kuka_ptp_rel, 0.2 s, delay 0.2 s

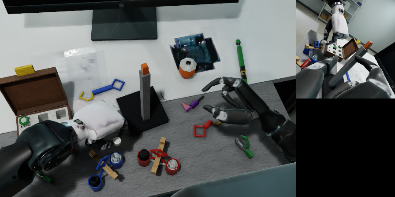R joints -24 -45 31 -21 18 -5 -12, 405 -109 263, 15 99 -8, 81 -8 58, 29, tips 3 88 173, 5 141 185, -7 91 119, -27 92 121, -46 95 119. L joints -63 53 -56 -21 12 8 -36, 393 98 161, -16 -17 -97, 54 -84 5, 16, tips 14 106 163, 16 148 169, 22 103 108, 41 105 108, 58 110 104. Camera 107 80 868, 47 -10 -88, -20 -98 0

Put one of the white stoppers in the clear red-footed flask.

R: PTP_REL {A1 0.02, A2 0.03, A3 -0.07, A4 0.00, A5 -0.02, A6 0.02, A7 0.06}
R: GRIP(34.1)
L: PTP_REL {A1 -0.83, A2 -7.94, A3 -0.54, A4 1.65, A5 3.25, A6 0.91, A7 -4.46}
L: GRIP(7.1)
